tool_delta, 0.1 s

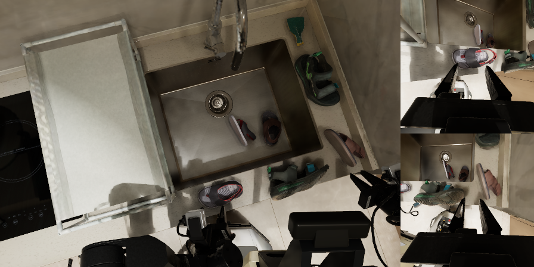R 447 710 -9, -24 76 60, 96 9 28, 28. L 57 761 -104, 16 71 69, 91 -38 17, 55. Camera 1054, 3 99 15, 100 -3 0

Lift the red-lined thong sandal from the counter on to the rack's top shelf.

R513487526503495499500 L500500500500500500499
